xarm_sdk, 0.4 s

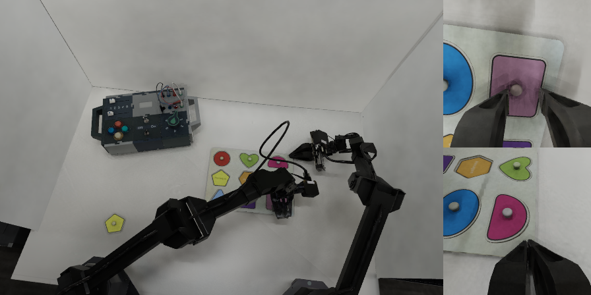R 501 -272 16, -7 85 -52, 100 8 -1, 0. L 314 -210 29, -4 -11 -99, -99 -11 5, 30. Camera 61 -32 934, 44 3 -90, 9 -100 1
right.set_servo_cartesian([500.9, -272.2, 16.4, -179.4, -58.8, 94.2])
right.set_gripper_position(0)
left.set_servo_cartesian([313.6, -210.2, 29.2, 177.0, -6.3, -83.4])
left.set_gripper_position(377)

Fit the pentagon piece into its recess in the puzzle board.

right.set_servo_cartesian([499.1, -272.1, 13.4, -178.6, -58.3, 93.7])
left.set_servo_cartesian([296.6, -120.5, 77.5, 178.0, -9.3, -89.2])
left.set_gripper_position(399)
